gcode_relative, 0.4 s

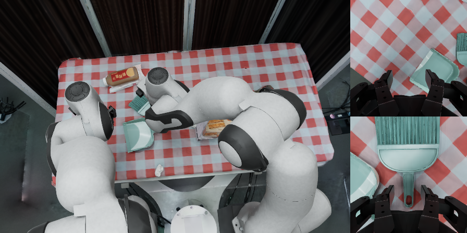R 474 105 56, 4 5 -100, 70 -72 -1, 44. L 368 309 172, 1 1 -100, 70 -72 0, 55. Camera 7 57 1192, 36 -2 -93, -7 -100 -1

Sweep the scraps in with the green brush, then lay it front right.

T1 G91 G1 X0.0 Y-0.3 Z0.3 A0.0 B0.0 C0.0 S44.2
T2 G91 G1 X0.1 Y0.1 Z-2.1 A-0.2 B0.2 C0.1 S55.0
